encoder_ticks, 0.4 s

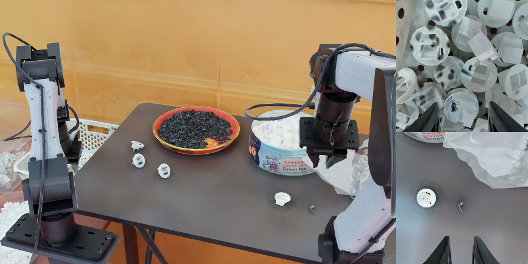R joints 19 64 50 -56 3 8, 227 -191 134, 33 6 -94, 17 -98 0, 21. L joints 33 155 98 -21 4 14, 423 518 -166, 22 6 -97, 32 -95 1, 43. Camera -563 -185 648, 82 25 -51, 29 -96 0
2264,2779,2614,1408,2080,2142,21,2421,3810,3167,1807,2091,2204,43

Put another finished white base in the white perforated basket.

2264,2779,2614,1408,2080,2142,22,2421,3785,3163,1787,2091,2204,44
